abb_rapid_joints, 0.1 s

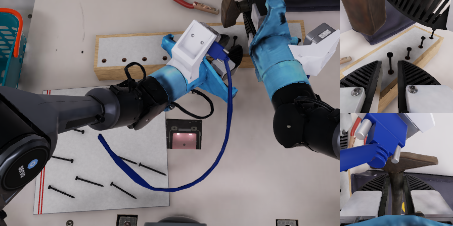R joints 38 95 -38 36 -47 69, 413 -80 167, 96 22 -18, 18 2 98, 20. L joints -39 112 -49 11 -35 -7, 390 -50 68, 66 -64 -39, -70 -72 0, 20. Camera 1 -1 708, 37 8 -93, 4 -100 -7
T_ROB_R: MoveAbsJ [38.3,95.0,-38.3,36.5,-46.6,69.2], vmax, fine, tool0;
T_ROB_R: g_MoveTo 19.5;
T_ROB_L: MoveAbsJ [-39.1,112.1,-49.1,10.8,-35.2,-7.0], vmax, fine, tool0;
T_ROB_L: g_MoveTo 19.6;

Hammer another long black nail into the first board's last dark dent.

T_ROB_R: MoveAbsJ [37.6,94.4,-38.1,35.9,-46.5,70.9], vmax, fine, tool0;
T_ROB_R: g_MoveTo 0.0;
T_ROB_L: MoveAbsJ [-38.1,102.6,-40.6,10.2,-30.9,-3.6], vmax, fine, tool0;
T_ROB_L: g_MoveTo 19.7;
